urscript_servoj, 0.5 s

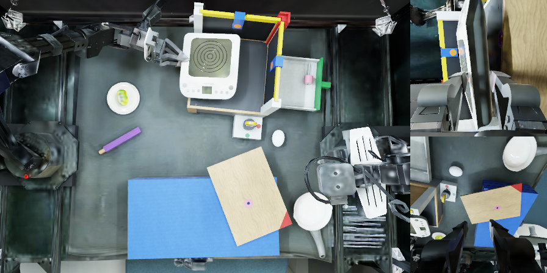R joints 6 -39 23 1 86 -1, -33 -256 297, -5 31 -95, -99 -14 1, 32. L joints 57 31 21 -101 72 52, 261 44 120, -26 -96 -13, 3 12 -99, 29. Camera -4 5 848, 8 -2 -100, 0 -100 2
servoj([0.1039, -0.6822, 0.4083, 0.0253, 1.5053, -0.0106]) # right
rq_move(129) # right
servoj([0.9926, 0.5495, 0.3623, -1.7589, 1.2512, 0.9065]) # left
rq_move(142) # left

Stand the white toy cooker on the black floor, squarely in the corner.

servoj([0.9897, 0.5018, 0.3539, -1.6543, 1.1508, 0.8697]) # left
rq_move(255) # left
